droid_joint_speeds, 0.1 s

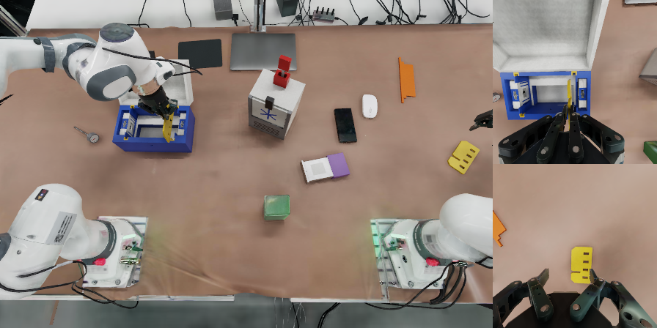R joints -31 1 -9 -148 7 150 -5, 351 -800 107, 4 5 -100, -64 -76 -6, 85. L joints 75 21 -99 -140 29 130 -45, 417 336 173, -3 4 -100, -2 -100 -4, 6. Camera -16 32 933, 31 2 -95, 0 -100 -2

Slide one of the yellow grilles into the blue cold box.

[0.02, 0.18, -0.03, 0.01, 0.00, 0.20, 0.00, 0.00, 0.00, 0.04, 0.00, 0.00, 0.05, -0.01, -0.01, 1.00]
